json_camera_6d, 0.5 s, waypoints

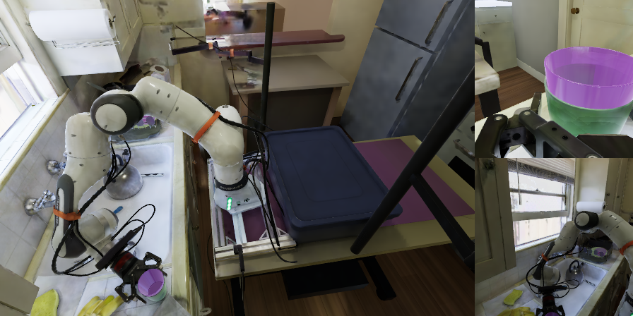R -255 417 741, 86 45 -25, -50 60 -63, 88. Camera 865, 0 -73 -69
{"arm": {"position": [-0.255, 0.417, 0.741], "rotation": [0.132, -0.665, -0.735, -0.497, 0.597, -0.630], "gripper": 0.088}}

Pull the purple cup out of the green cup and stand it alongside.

{"arm": {"position": [-0.257, 0.382, 0.710], "rotation": [0.131, -0.666, -0.735, -0.499, 0.596, -0.629], "gripper": 0.088}}
